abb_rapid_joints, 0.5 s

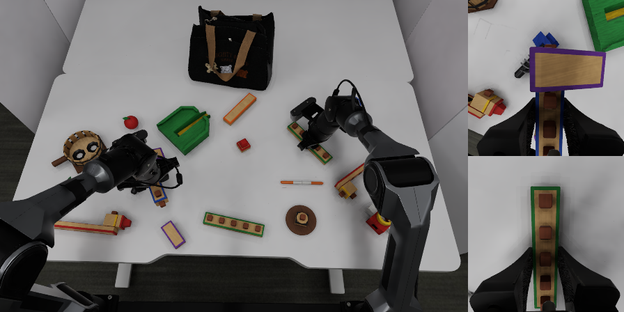R joints 5 130 -94 5 48 -37, 466 -221 18, 14 12 -98, 65 -76 0, 31. L joints -28 92 -56 13 50 -62, 295 200 104, 17 8 -98, 45 -90 0, 31. Camera -3 -9 848, 44 1 -90, 3 -100 0
T_ROB_R: MoveAbsJ [4.6,129.8,-93.6,5.1,48.2,-36.8], vmax, fine, tool0;
T_ROB_R: g_MoveTo 31.1;
T_ROB_L: MoveAbsJ [-27.8,91.5,-56.4,12.9,50.1,-61.6], vmax, fine, tool0;
T_ROB_L: g_MoveTo 31.2;

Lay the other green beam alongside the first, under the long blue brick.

T_ROB_R: MoveAbsJ [7.0,125.5,-92.2,4.9,51.4,-37.4], vmax, fine, tool0;
T_ROB_R: g_MoveTo 0.0;
T_ROB_L: g_MoveTo 0.0;
